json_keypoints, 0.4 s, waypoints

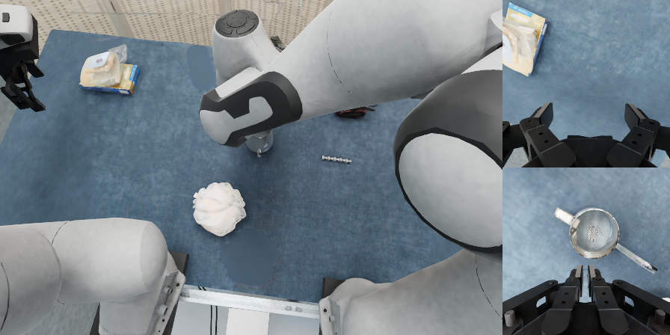R 378 85 104, -1 0 -100, -80 -60 1, 7. L 332 524 221, 0 0 -100, -91 -41 0, 85. Camera -1 -1 815, 36 6 -93, 16 -99 0
{"right": {"points": [379.0, 84.4, 224.2, 388.6, 92.8, 104.1, 367.2, 76.8, 104.2]}, "left": {"points": [332.3, 524.3, 340.6, 284.5, 502.5, 220.6, 379.9, 546.0, 220.5]}}

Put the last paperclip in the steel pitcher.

{"right": {"points": [389.3, 60.4, 231.5, 397.3, 65.8, 111.4, 379.9, 55.2, 111.5]}, "left": {"points": [332.3, 524.3, 340.5, 284.4, 502.5, 220.6, 379.9, 546.0, 220.5]}}
